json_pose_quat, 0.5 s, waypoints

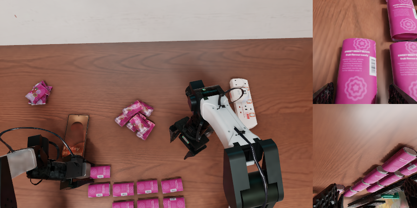R 274 -129 97, -29 36 -89, -81 -59 3, 69. L 215 168 23, 0 -76 -65, -100 -3 3, 52. Camera 53 -43 920, 42 -2 -91, -3 -100 0
{"right": {"position": [0.274, -0.129, 0.097], "rotation": [0.097, -0.864, 0.443, 0.219], "gripper": 0.069}, "left": {"position": [0.215, 0.168, 0.023], "rotation": [0.303, 0.656, -0.627, 0.291], "gripper": 0.052}}

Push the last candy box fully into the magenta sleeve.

{"right": {"gripper": 0.070}, "left": {"position": [0.282, 0.217, 0.093], "rotation": [0.230, 0.752, -0.511, 0.345], "gripper": 0.070}}
